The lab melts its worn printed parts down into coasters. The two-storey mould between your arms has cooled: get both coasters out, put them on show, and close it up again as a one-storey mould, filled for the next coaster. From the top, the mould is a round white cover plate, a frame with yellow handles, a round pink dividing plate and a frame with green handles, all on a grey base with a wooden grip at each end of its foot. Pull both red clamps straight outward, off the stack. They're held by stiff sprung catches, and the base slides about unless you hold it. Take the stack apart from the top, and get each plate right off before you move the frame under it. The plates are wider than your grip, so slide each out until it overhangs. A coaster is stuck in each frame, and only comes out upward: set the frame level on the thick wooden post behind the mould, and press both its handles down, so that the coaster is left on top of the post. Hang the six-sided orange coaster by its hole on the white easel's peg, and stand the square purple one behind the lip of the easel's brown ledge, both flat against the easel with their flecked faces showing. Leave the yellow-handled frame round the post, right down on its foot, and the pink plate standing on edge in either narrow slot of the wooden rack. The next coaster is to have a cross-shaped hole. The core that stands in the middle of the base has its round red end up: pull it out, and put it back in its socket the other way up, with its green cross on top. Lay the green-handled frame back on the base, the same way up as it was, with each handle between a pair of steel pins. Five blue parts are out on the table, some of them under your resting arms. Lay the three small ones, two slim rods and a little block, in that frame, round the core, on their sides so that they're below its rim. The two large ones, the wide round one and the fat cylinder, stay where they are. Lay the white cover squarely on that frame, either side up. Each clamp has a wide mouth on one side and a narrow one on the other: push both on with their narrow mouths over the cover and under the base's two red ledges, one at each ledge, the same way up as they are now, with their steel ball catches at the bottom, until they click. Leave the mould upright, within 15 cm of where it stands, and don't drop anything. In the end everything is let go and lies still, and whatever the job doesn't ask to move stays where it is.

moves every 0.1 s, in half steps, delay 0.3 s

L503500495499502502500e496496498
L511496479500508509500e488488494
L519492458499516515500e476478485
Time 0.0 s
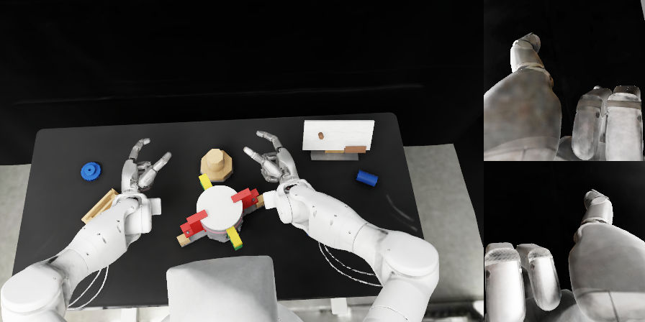C566 R503769388410493543470438427095e587731296 L438775387572509568437548561099e391724278

L525492439499520520500e467468476
L528490420500522522500e462462469
L531488404500526522500e457458460
L530484394500526522500e458456454
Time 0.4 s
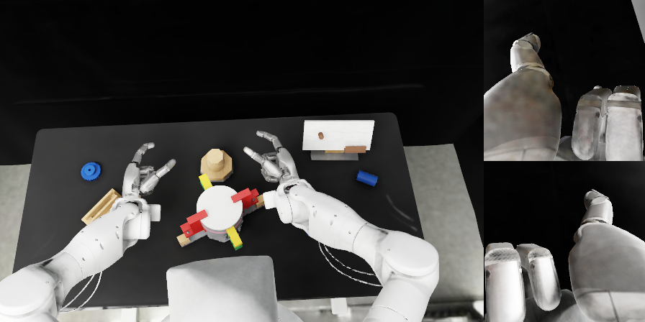C566 R503769388410493543470438427095e587731296 L442774380577515562439543566099e388720276

L528478388502522519500e460458450
L527474390502518514500e466462449
L524472400503516511500e471466451
L522470417504514506500e477474457
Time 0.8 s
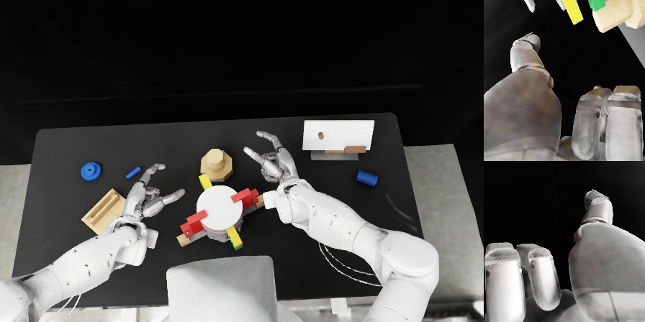C566 R503769388410493543470438427095e587731296 L450772358584529546447533578099e379712268

L517474437503508504500e484482465
L509482464502504501500e490490479
L502492487e497496492
hold
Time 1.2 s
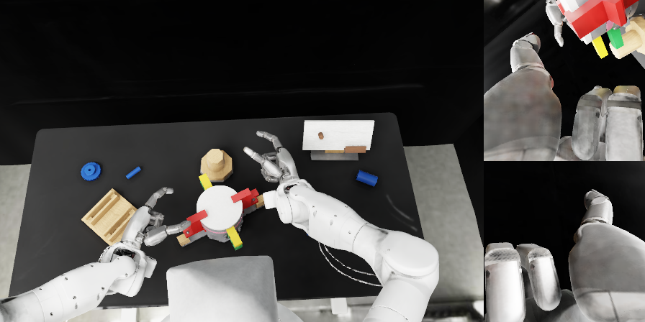C566 R503769388410493543470438427095e587731296 L456766338587534536454528584099e374706258

hold
hold
hold
R500498496505496496500e502494501
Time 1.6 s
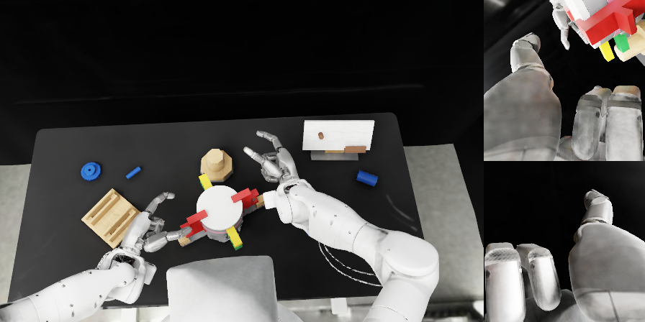C566 R503769388410493543470438427095e587731296 L456764335587534535455528585099e373705256

R502494483514486485500e511482501
R507492465528474472500e521466502
R513500448534466464500e528454498
R524510436534460459500e531448496
R535520428530458459500e534448490
R543526430523462464500e531454489
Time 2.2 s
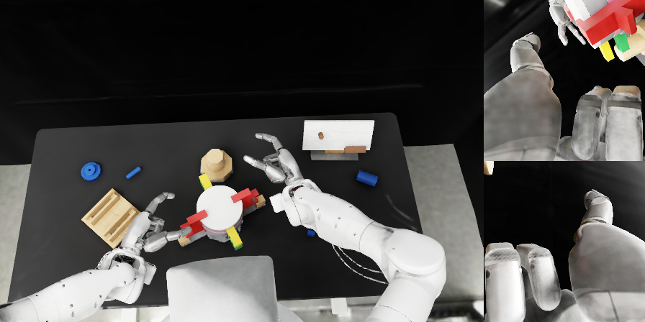C566 R504768382404502529473454415095e590726296 L456764335587534535455528585099e373705256

R539526441516470472500e523466489
R528518463509480482500e513480491
R511506488503492495500e506492496
hold
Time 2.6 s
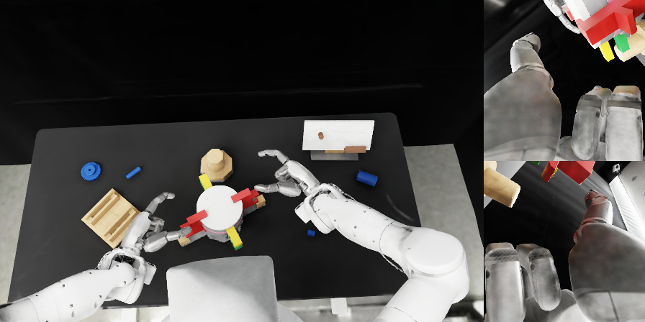C566 R511774367404527503491478403095e596717294 L456764335587534535455528585099e373705256

hold
hold
hold
R492510494502494492500e494496508
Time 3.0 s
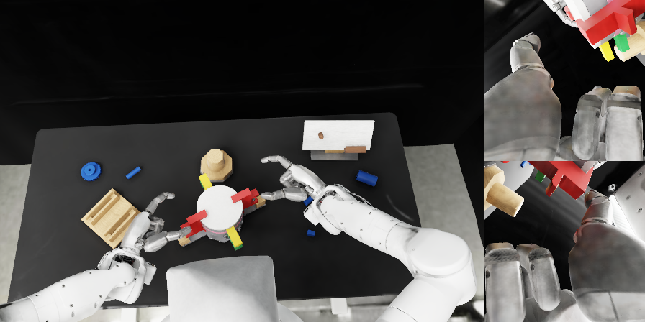C566 R513775364405531498496481402095e596714295 L456764335587534535455528585099e373705256

R472536484509476473500e472484528
R463560476519456449500e447466551
R476570481527444433500e431450559
R509564500531444426500e425440554
R530546515529454434500e434442541
R529520522522472457500e457460523
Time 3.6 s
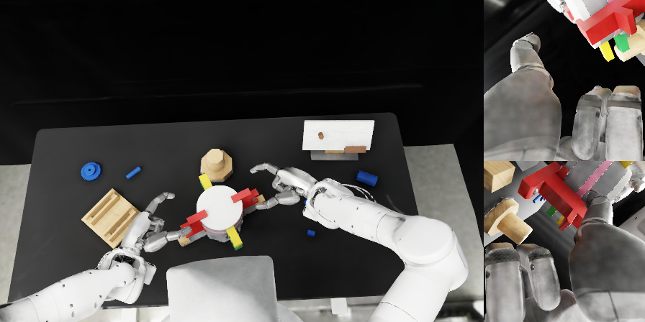C566 R508787359425563479520491402095e588708301 L456764335587534535455528585099e373705256

R512506511509490482500e482484509
hold
hold
hold
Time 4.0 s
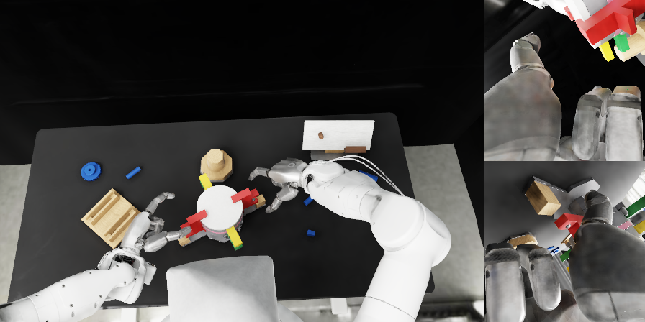C566 R513793362455586477539495408095e578700308 L456764335587534535455528585099e373705256

hold
R495510497500500500460 L503510499502500501460
R489520495500500500460 L506520496502500501460
R487524491500500500475 L507524495500500500471
R487524491500500500494 L506524496500500500490
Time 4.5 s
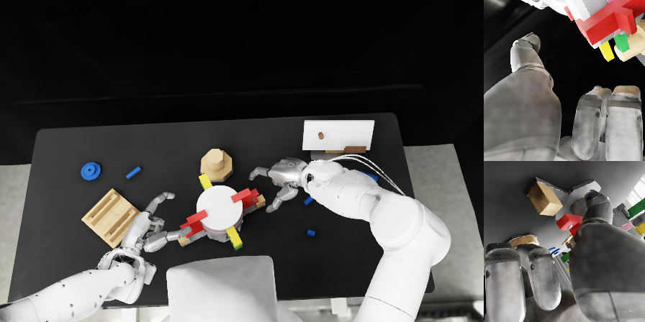C566 R513794362456587477539495408083e578700308 L456765335587534535455527585086e373705256

R488524494e501526498 L506522496
R488524494e504528497 L507522495
R492522494 L505518496
R495510497 L508520502
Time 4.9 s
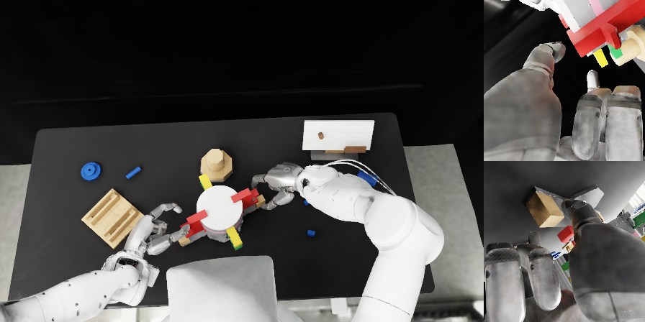C566 R511799360456587477540495408046e576703309 L458769334587534536455527585044e374707259

L512524506e508526506
L515524506e508528506
L513528502
L514524507
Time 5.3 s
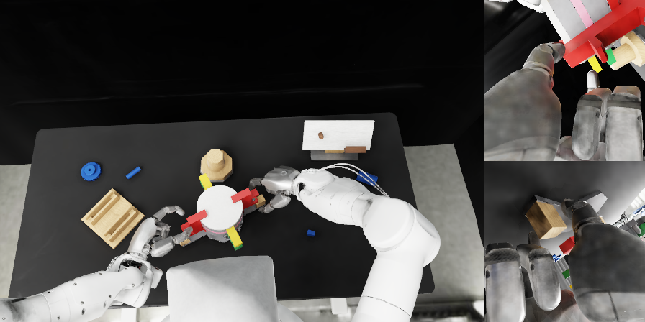C566 R509802359456587476540495408046e576706309 L459774334587534536455526585044e375710261

Re512508495 L514524507
Re513510493 L510514503
R503502499500502500460 L504504500500502500460
R500500500500502500460 L500500500500500500460
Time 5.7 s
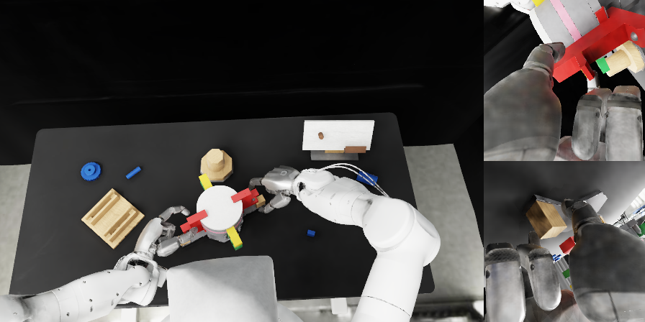C566 R508802359456587477540496408046e577707309 L462780336587534536455527585044e377715263

R500500500500500500484 L499500502500500500485e497506492
R500500500500500500484 L499500502500500500485
R500500500500500500484 L500500500500500500485
L489500495
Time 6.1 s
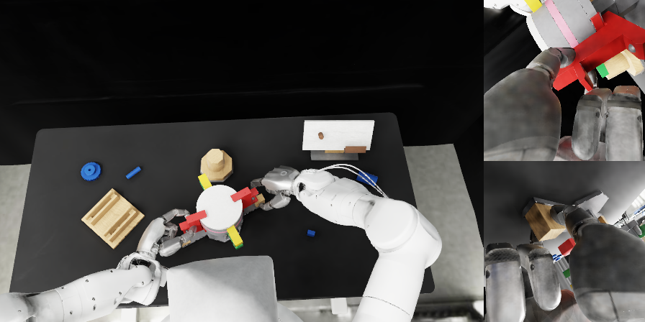C566 R509802359456587477539495408019e578707308 L463780336587534535455527585019e378716264

L479500489
L478500491
L480500490
L477500488
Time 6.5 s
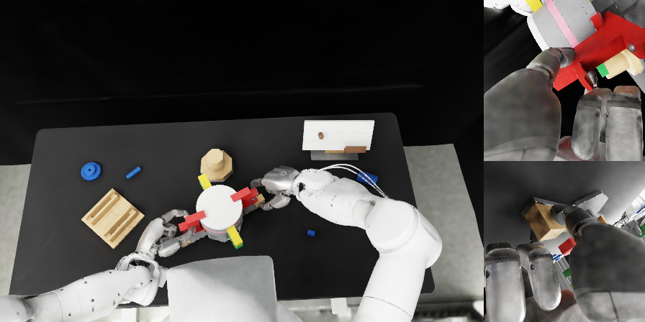C566 R509802359456587477539495408019e578708308 L461780335587534535455527585019e377716262

L480500490
R500500500500500500528 L491500495
R500500500500500500528 Le497508487
R500500500500500500520 Le498508490
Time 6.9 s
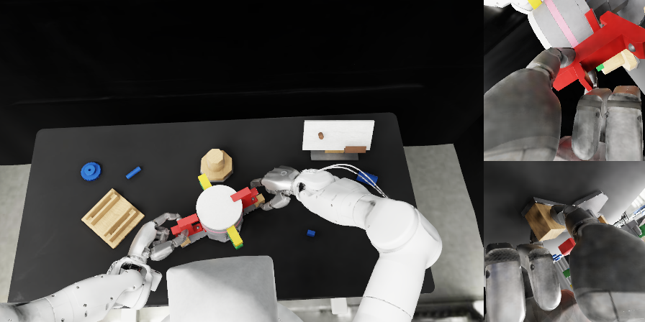C566 R509802359456587477539495408019e578708308 L457780333587534535455527585019e375715259

hold
hold
hold
hold
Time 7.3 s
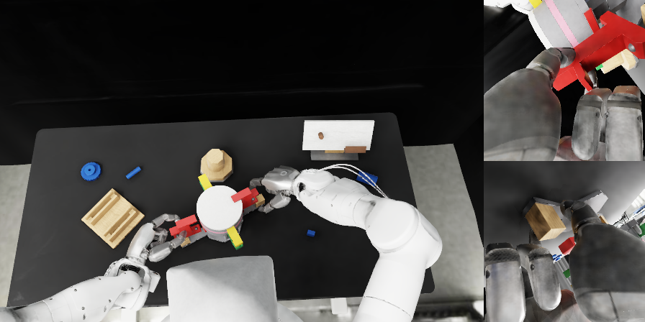C566 R509802359456587477539495408041e578708308 L456780332587534535455527585019e375715257

R521458511 L489474495
R543418522 L480448490
R529398517503498486500e538428479 L475440492
R509394505502494470500e519410480 L474440489
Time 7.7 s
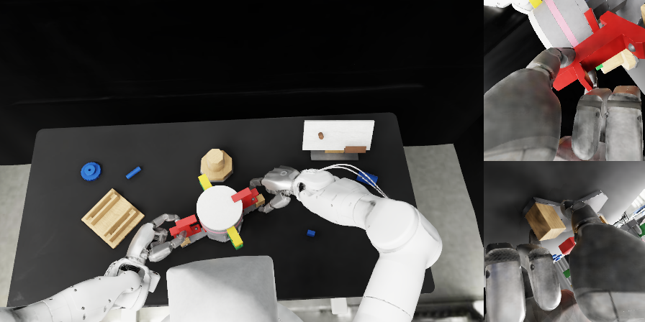C566 R510801360456587477539495408041e579706307 L456779332587534535455527585019e374714256

R500434504503496481500 L485466494
R500480504 L495492502
hold
hold
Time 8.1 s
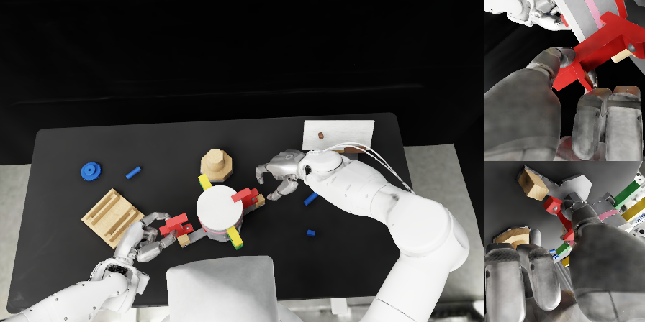C566 R514780362468592477540491409041e584692304 L451767330587534535455527585019e371707248

hold
L514512489499504502490e504508506
L554544465498516504490e510528525
L598576431499528506490e521554542
L629586402500536504490e533576546
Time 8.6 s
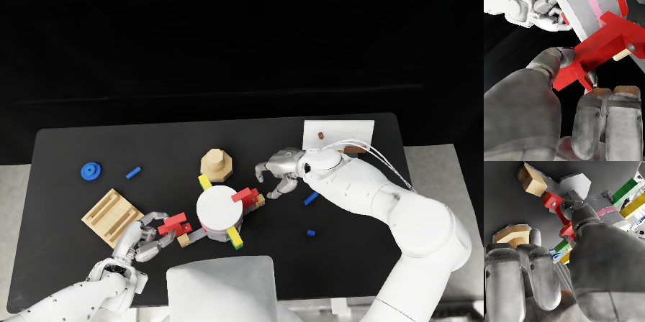C566 R514780362468592477540491409041e584691304 L452768329587535534456527586019e371710249

L632574392500534500490e538582535
L616552400500528496490e539576524
L575528433500518496490e528550512
L532510473501506498490e512522504
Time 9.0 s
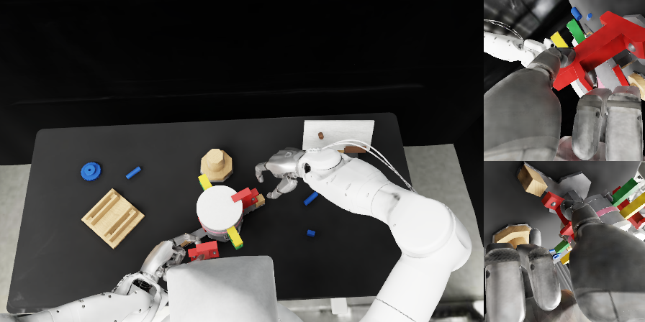C566 R514780362468592477540491409041e584691304 L473782313591538516474525593019e375719255

L506502496
hold
hold
hold
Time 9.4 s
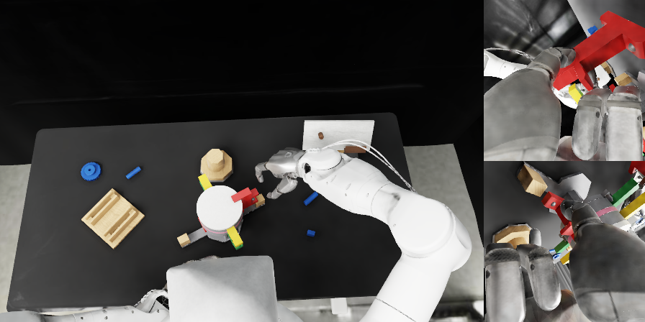C566 R514780362468592477540491409041e584691304 L486788302593536506484525596019e380728258

L500510500
L500522500
L502526501
L502526501
L500514500500502500529e503516486
L500502500500502500529e498510486
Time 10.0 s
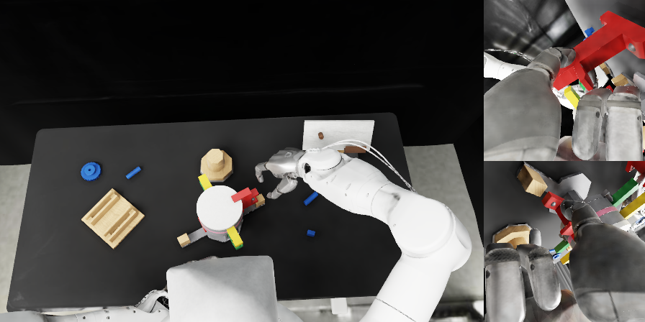C566 R514780362468592477540491409041e584691304 L486792302593536506484525596019e381730258

L499502497498500499521
hold
hold
hold
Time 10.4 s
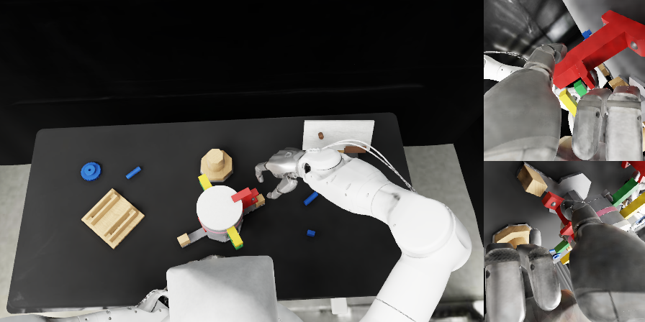C566 R514780362468592477540491409042e584691304 L486793302593536505485525596040e382732257

hold
L500468500
L500434500
L496424503
L496426503
L466432523499492515500
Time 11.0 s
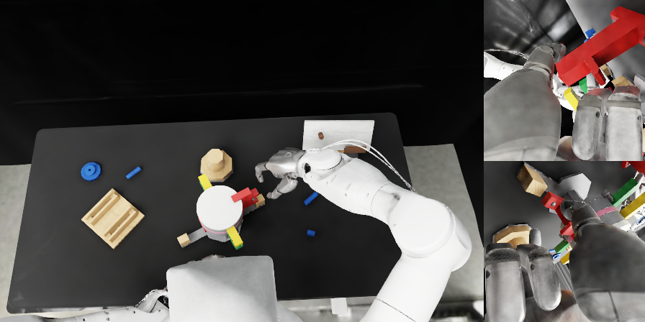C566 R514780362468592477540491409042e584691304 L486788302593535505485525596041e380730256

L434436545498486530500e465432459
L454464533500490518500e480462469
L487492509
hold
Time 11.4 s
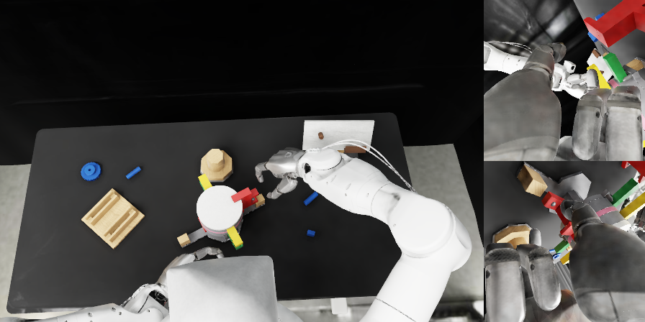C566 R514780362468592477540491409042e584691304 L480771307589546509478524594041e375719253

hold
hold
R484476492495498506500e505496496
R455426479486496520500e514490489
